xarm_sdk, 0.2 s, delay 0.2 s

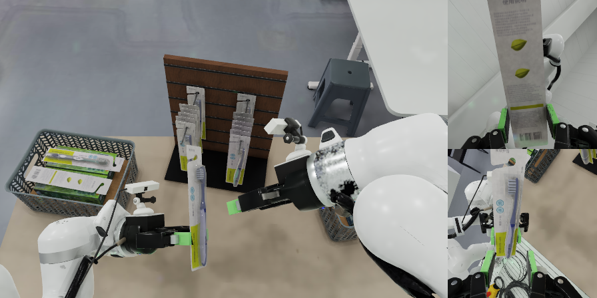R 423 -51 396, 8 74 -67, 43 -63 -65, 40. L 396 32 320, -21 -84 49, -43 53 73, 50. Camera 146 5 956, 59 -4 -81, -2 -100 3
right.set_servo_cartesian([423.4, -50.9, 395.7, -135.8, -21.6, 14.5])
right.set_gripper_position(413)
left.set_servo_cartesian([396.4, 31.6, 320.3, 56.0, -28.4, 3.6])
left.set_gripper_position(518)

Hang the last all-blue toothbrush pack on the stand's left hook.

right.set_servo_cartesian([419.0, -49.0, 399.6, -133.9, -20.9, 14.8])
right.set_gripper_position(416)
left.set_servo_cartesian([382.4, 8.1, 333.0, 49.7, -27.7, 6.8])
left.set_gripper_position(98)
